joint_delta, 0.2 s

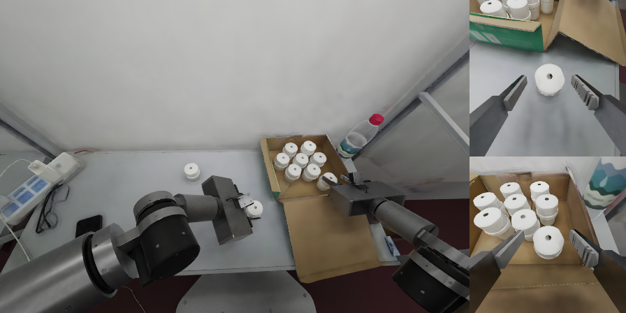R joints -96 92 -134 88 -46 -48 -123, 489 -266 88, 77 8 -63, 9 -100 -2, 56. L joints -106 -101 150 -67 -21 44 18, 409 5 79, 21 -64 -74, -95 -32 1, 59. Camera 260 78 584, 54 -5 -84, -4 -100 4

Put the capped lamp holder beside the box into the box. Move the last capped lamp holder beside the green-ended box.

R495485457588542437440499 L492537493440480535495499
